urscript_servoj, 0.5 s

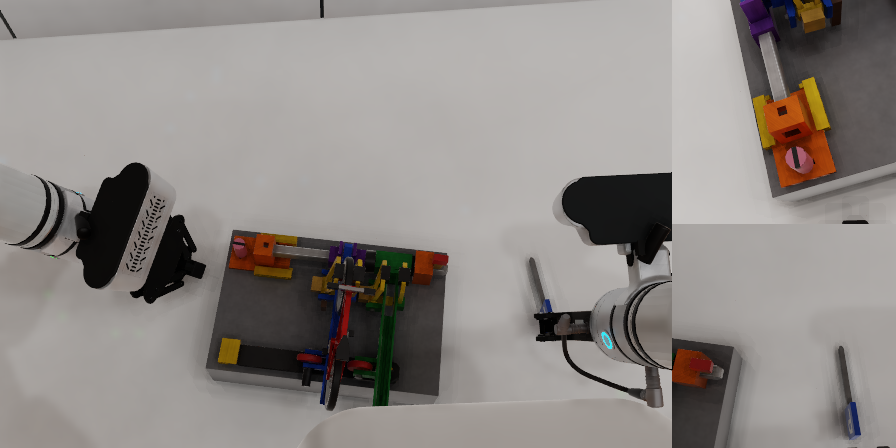R joints 28 85 -138 -121 31 86 78, 277 -202 83, 30 -1 -95, -4 -100 -1, 14. L joints -45 -90 -53 -49 -96 59 -65, 387 153 35, 8 -46 -88, -86 41 -29, 0. Camera 87 33 753, 42 -4 -91, -10 -100 0
servoj([0.4970, 1.4822, -2.4124, -2.1198, 0.5479, 1.4935, 1.3552]) # right
rq_move(198) # right
servoj([-0.7784, -1.5771, -0.9312, -0.8606, -1.6694, 1.0254, -1.1405]) # left
rq_move(255) # left

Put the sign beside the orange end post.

servoj([0.4705, 1.4773, -2.4373, -2.1381, 0.5037, 1.4862, 1.3580]) # right
rq_move(197) # right
